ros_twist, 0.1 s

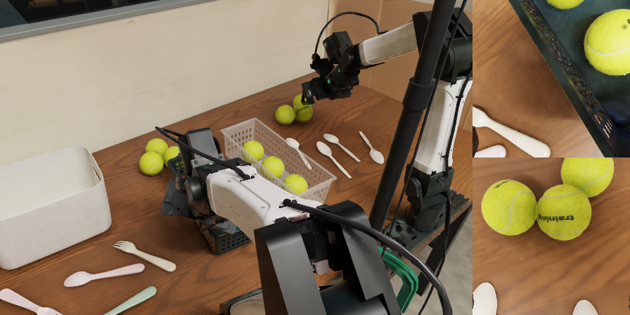R 438 -376 131, 60 -18 -78, -28 -96 1, 92. L 258 178 131, 58 -17 -80, -64 -70 -31, 92. Camera -193 437 655, 63 -49 -60, -61 -79 1

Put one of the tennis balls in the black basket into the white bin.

right_twist: {linear: {x: 0.191, y: -0.129, z: -0.043}, angular: {x: 0.23, y: 0.53, z: -0.24}}
right_gripper: {position: 0.092}
left_twist: {linear: {x: 0.022, y: -0.064, z: -0.021}, angular: {x: 0.48, y: 0.58, z: -0.72}}
left_gripper: {position: 0.092}
